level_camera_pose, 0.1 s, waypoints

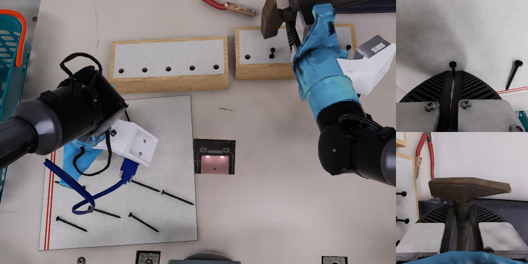R 101 561 410, -16 20 97, 1 -98 21, 20. L -238 691 258, -33 94 12, -30 1 -95, 2. Camera 708, -7 93 37, 100 7 0
R525640352484520597501402521020 L441673314467594512470501405002

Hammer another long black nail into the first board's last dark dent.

R525640352483520596500402521000 L441668314472594518472510405000
